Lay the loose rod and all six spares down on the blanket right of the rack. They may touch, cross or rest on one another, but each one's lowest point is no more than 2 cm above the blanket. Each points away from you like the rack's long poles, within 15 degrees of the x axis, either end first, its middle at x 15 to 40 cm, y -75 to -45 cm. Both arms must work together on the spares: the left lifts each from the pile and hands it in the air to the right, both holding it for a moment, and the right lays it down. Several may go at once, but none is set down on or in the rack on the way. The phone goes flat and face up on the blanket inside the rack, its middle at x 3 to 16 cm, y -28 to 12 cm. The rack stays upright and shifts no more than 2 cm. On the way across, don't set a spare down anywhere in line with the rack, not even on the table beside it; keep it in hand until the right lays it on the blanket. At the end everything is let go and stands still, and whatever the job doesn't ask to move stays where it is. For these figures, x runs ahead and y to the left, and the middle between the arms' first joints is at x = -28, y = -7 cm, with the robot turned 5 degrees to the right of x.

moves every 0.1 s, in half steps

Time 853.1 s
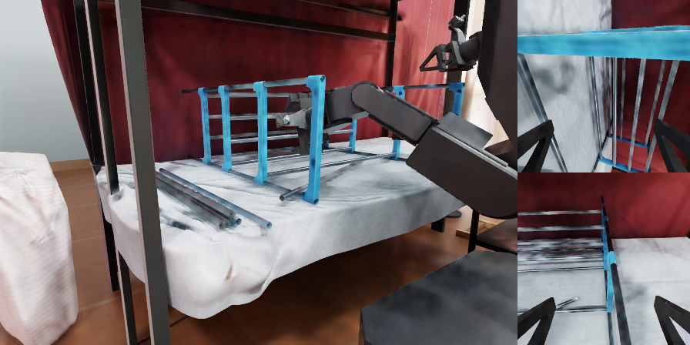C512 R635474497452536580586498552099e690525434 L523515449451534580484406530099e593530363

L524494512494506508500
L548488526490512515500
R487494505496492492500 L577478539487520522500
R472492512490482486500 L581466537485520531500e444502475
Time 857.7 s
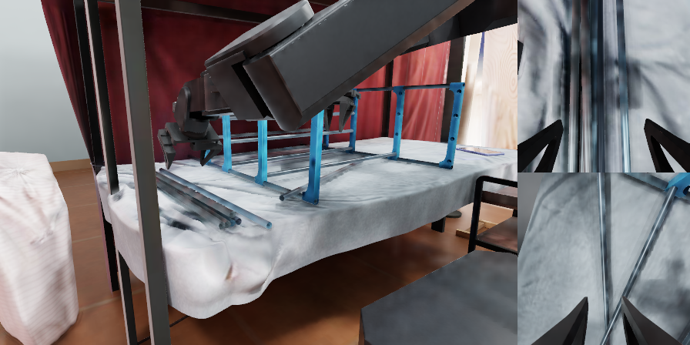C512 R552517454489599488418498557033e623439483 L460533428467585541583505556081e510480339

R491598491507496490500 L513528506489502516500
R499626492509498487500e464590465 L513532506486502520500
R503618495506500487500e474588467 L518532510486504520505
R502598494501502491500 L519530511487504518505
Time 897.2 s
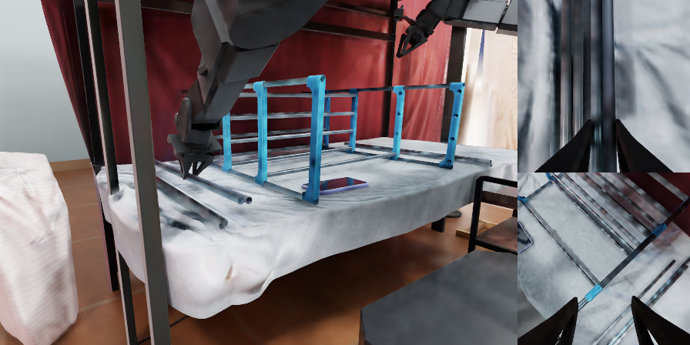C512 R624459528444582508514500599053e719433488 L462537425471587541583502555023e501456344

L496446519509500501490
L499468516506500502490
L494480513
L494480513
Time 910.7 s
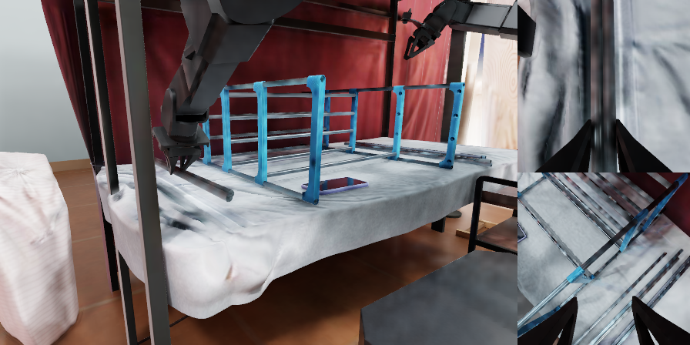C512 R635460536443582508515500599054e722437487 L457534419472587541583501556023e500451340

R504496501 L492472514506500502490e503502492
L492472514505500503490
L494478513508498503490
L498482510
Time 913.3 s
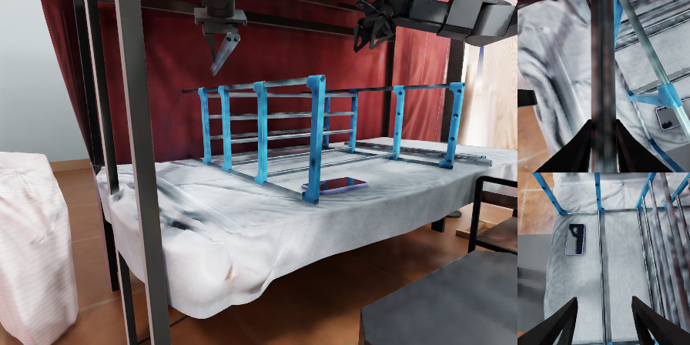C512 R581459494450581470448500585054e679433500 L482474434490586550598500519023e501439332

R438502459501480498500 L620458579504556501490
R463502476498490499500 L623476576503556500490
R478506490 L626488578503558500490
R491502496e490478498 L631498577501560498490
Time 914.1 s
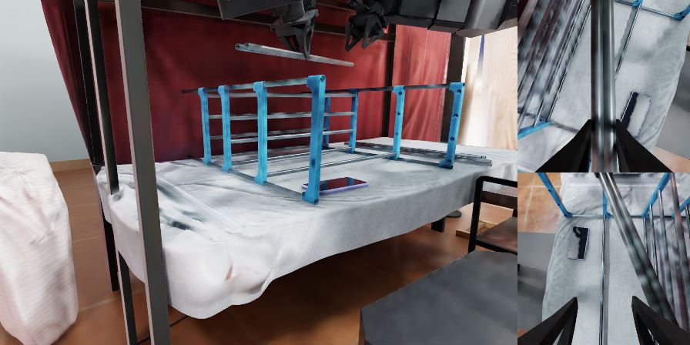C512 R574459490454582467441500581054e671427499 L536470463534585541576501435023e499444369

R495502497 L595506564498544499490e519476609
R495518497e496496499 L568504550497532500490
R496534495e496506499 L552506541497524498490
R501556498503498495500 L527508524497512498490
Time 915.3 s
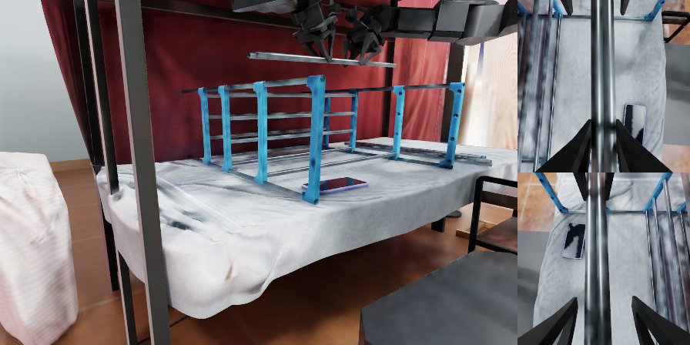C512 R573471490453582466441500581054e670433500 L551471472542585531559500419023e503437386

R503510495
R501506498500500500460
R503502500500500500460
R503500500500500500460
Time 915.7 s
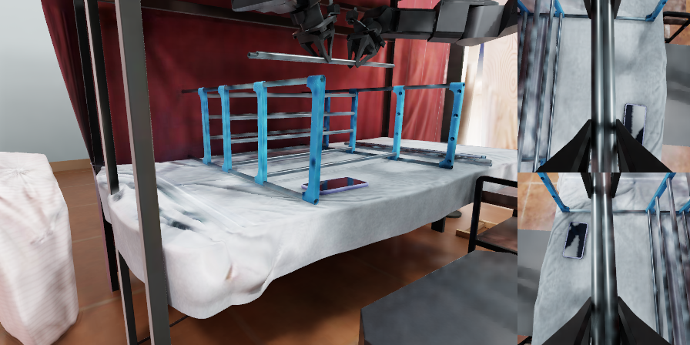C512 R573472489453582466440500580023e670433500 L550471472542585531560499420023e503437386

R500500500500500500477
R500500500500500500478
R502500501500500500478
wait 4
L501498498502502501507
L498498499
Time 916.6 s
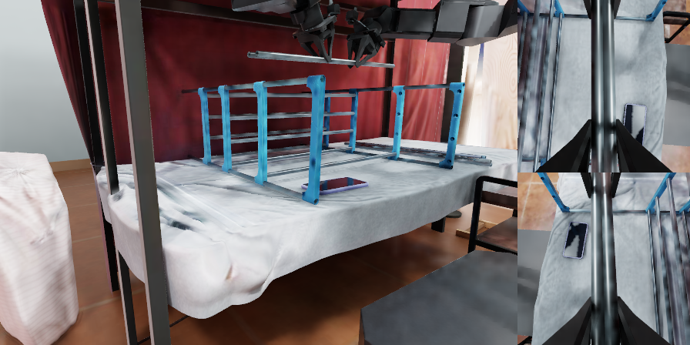C512 R573472489453582466440500580023e671433500 L550471472542585531560499420023e503436386

R515498513500510500490 L493492495500500500528
R529498525500518500490 L489484492500500500528
R565496550500532500490 L477476481500498500518e494466477
R587494571502544501490 L465476473e492462463
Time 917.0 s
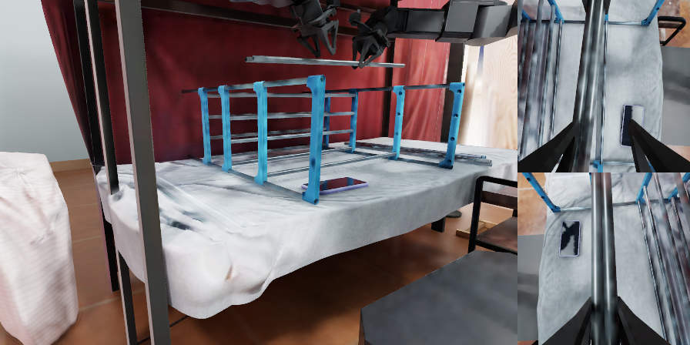C512 R580472495449582473455501589023e680433499 L549465470544584532559500419049e502433383

R609490581502552501490 L451480458497492505500
R613488579502554501490e631516477 L456486452499490502500
R611484578502554504490e624518470 L458496434497488500500
R609482578501556506490 L460496425497486500500
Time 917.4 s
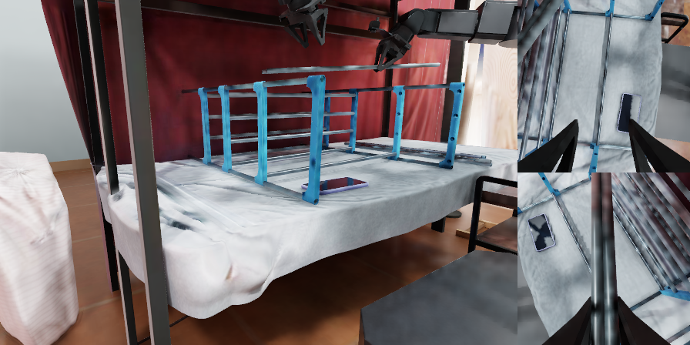C512 R602473512444583495493502600023e703435495 L539461461541584535565500424049e500429371

R612482581502552504490 L464494426499486502500e491484411
R612482581505550503490 L469496429499488502500e495484416
R612492584503546502490 L475502441498490503500
R615496580503540502490e572514460 L483508451497492500500
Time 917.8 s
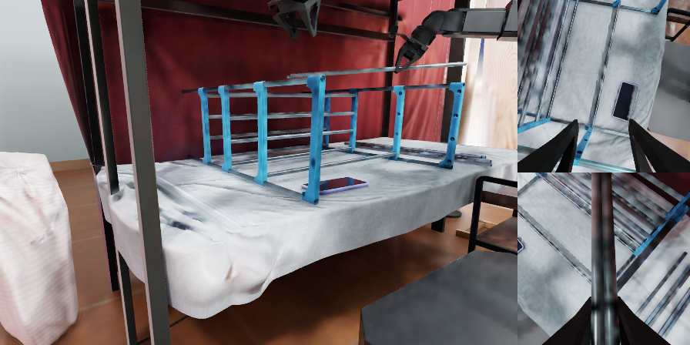C512 R623473527446583514525500597023e720435488 L532459449537584539572501430049e499427356

R617498587503542502490e565518460 L495510472
R619500591502544504490 L500510486
R625498597502544504490 L503510495
R626498598502544504490 L503510495e502488501
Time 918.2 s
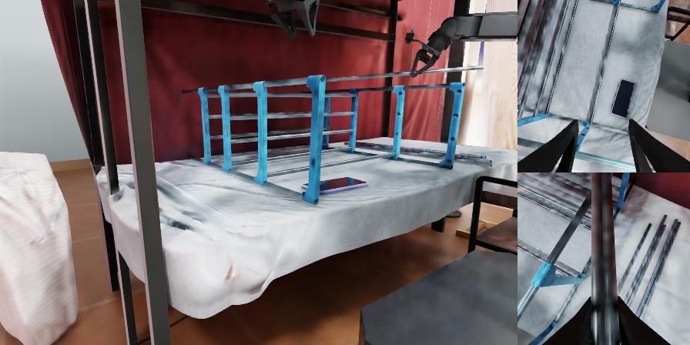C512 R641475539450583525546501589023e729436482 L531459447536584540573501431049e499427353

R628504597503544502490 L505510496e502486501
R625508593504544501490 L502508494
R610530580502538501490 L503508495
R596552569502532501490e510522492 L501504498
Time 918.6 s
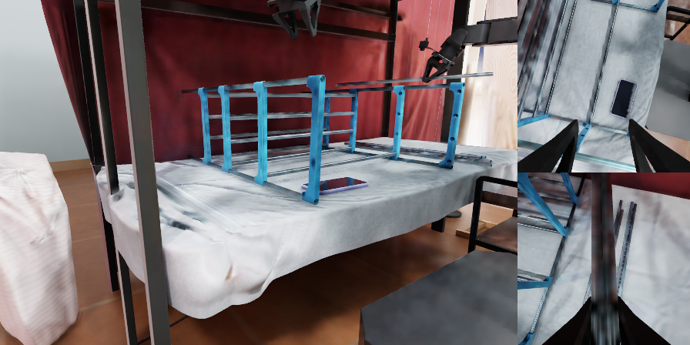C512 R664481557459582539569500573023e734437478 L532459447536585539572501431049e499425353

R575588553500524500490e501534498 L500504497
R556606542500518503490 L500504497
R542614534500514500490
R533624530498512499490
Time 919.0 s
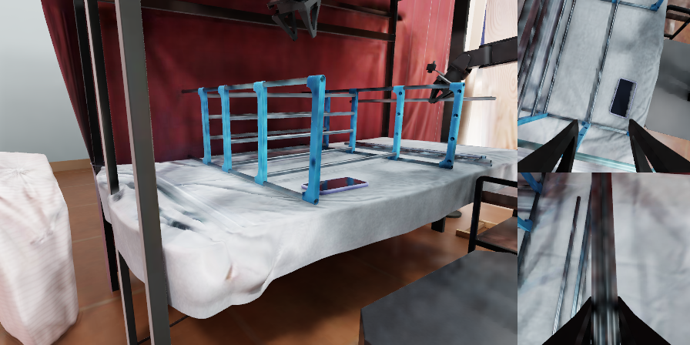C512 R675502564463581545577500564023e733444479 L532460446536585538572500431049e499425353

R523638523497508498490 Le502486501
R526640523497510498490 Le502484501
R532628527498512499490 L497496500
R535622527500510497490e453570518 L499496502
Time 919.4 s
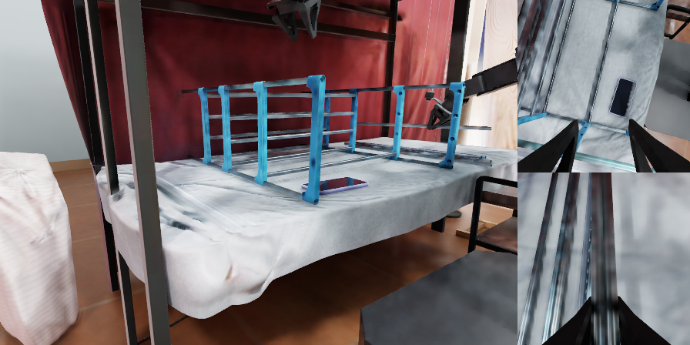C512 R679528567465582545579500562023e725453483 L532461446536585538573500431049e499424353

R528604522500510497490e454566514
R518584520498512503490
R511548520502506501490
R511530520503506502490
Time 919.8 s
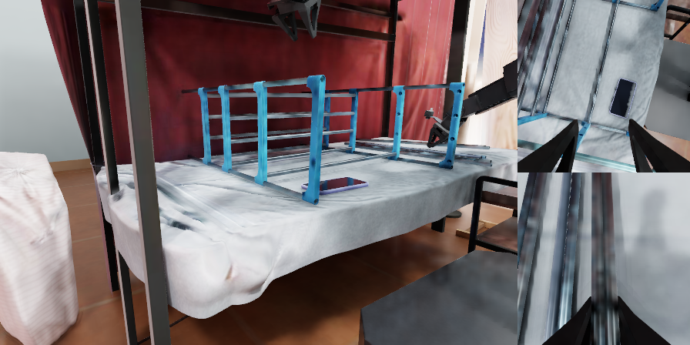C512 R681544569466582546580500559023e718463485 L532460447536585538573500431049e499423353

R508520510
R505516506
R498506506500502500516
R497502505500502500516
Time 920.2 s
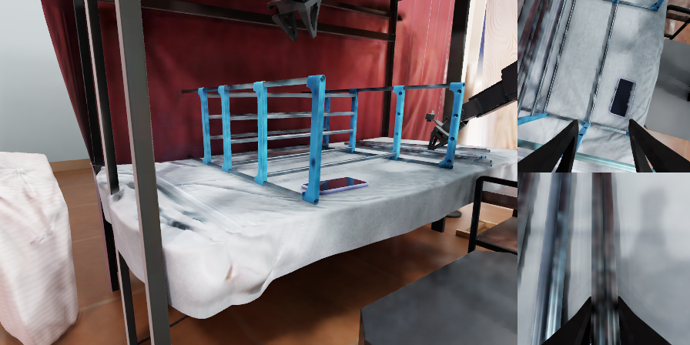C512 R682546569467582546581500558029e717464486 L532460446536585538573500431049e499423353

R495500507502502501514
R494498505
R495500504
R495500504
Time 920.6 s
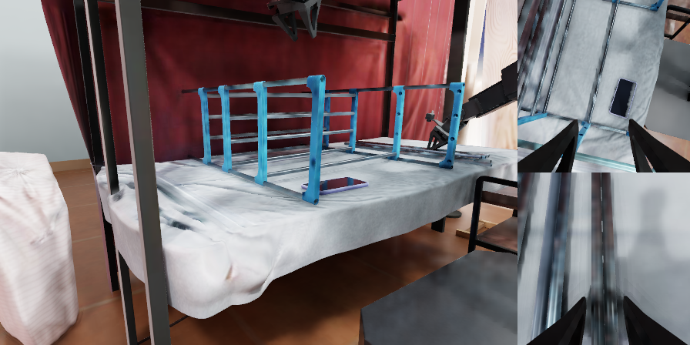C512 R682546569467582546581500558037e717464486 L532460446536585538573500431049e499423353

R495500504
R499472502
R504442498
R499406494
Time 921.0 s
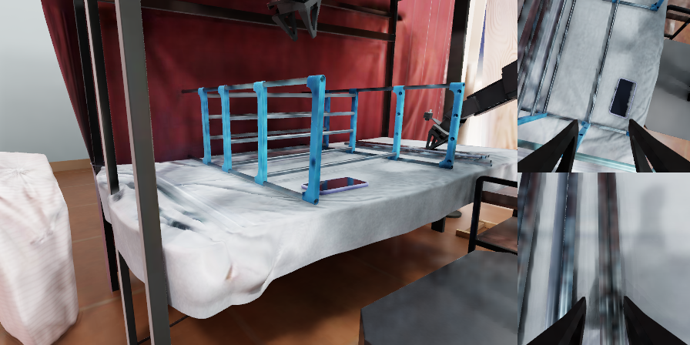C512 R680545569468583545582500558037e717464485 L532460446536585538573500431049e499423353

R516382499
R514384505505500503500
R500396507507498505500 Le502488501
R492436504507498505500e524484487 Le502488501
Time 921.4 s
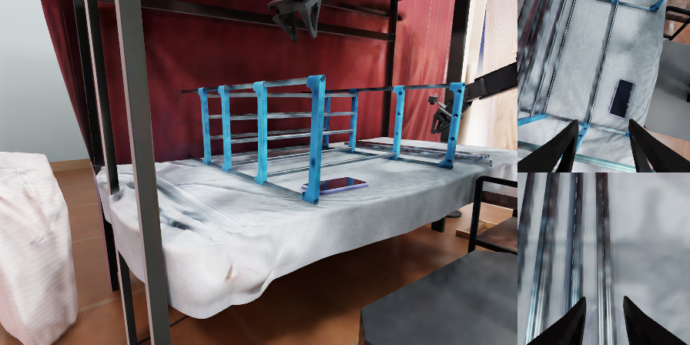C512 R683527568468583545581500558037e727455482 L532460447536585539573500431049e500422353

R495464504505498503500e514496490
R506484502
R512500496
R511496498
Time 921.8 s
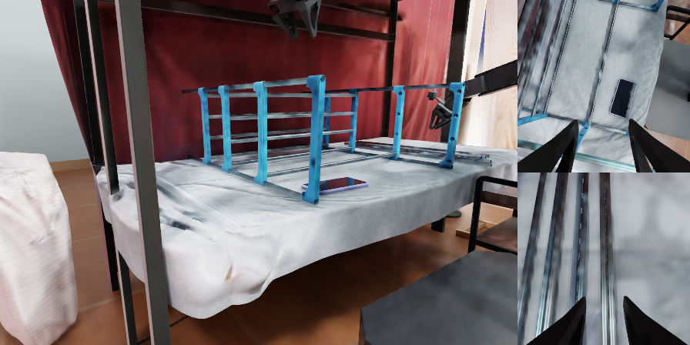C512 R681525568466582546581500558037e728455481 L532460447536585539573500431049e500422353

R510494500
R510494500
R510494500
R507496500
R503498500
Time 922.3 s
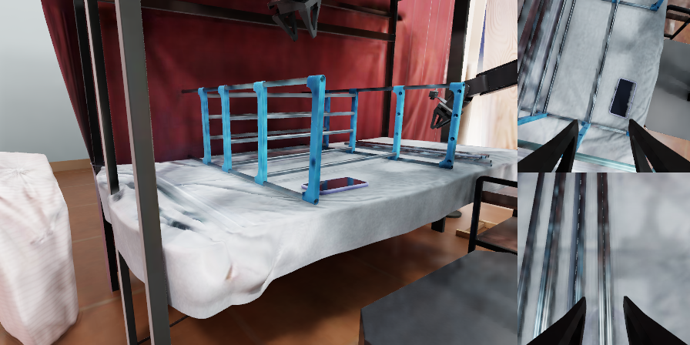C512 R683524568467582547582500558037e728454481 L532460446536585538573500431049e500422353

hold
hold
hold
hold
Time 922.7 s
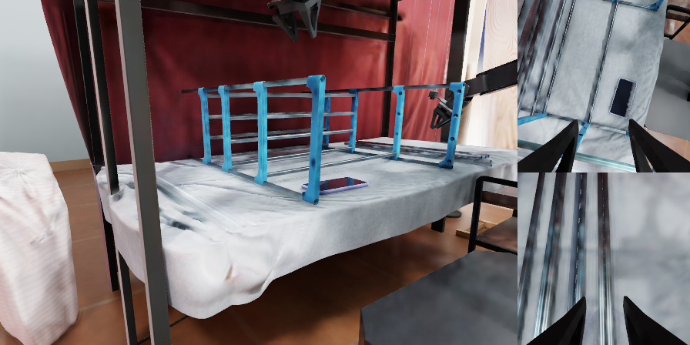C512 R683524568467582547581500558037e728454481 L532460446536585538573500431049e500422353

hold
hold
hold
hold
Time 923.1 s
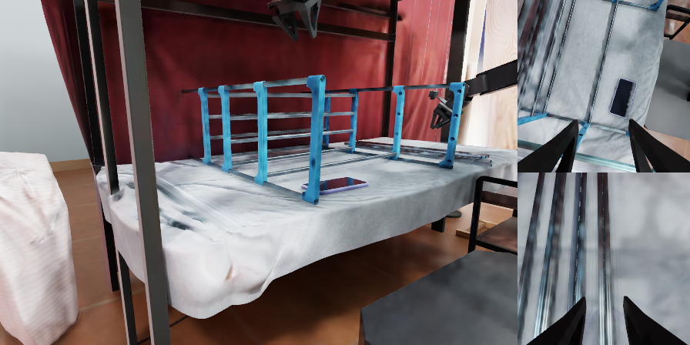C512 R683524568467582547581500558037e728454481 L532460446536585538573500431049e500422353

hold
hold
hold
hold
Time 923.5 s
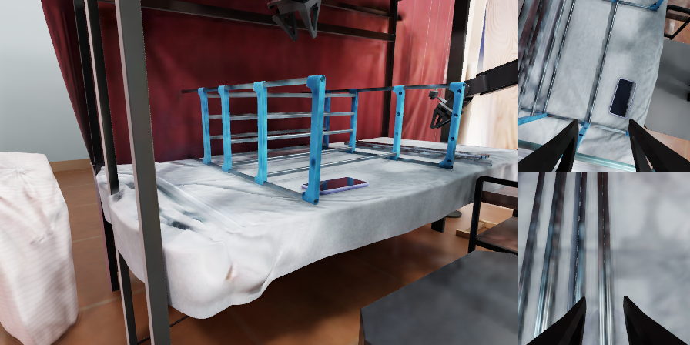C512 R683524568467582547581500558037e728454481 L532460446536585538573500431049e500422353

done
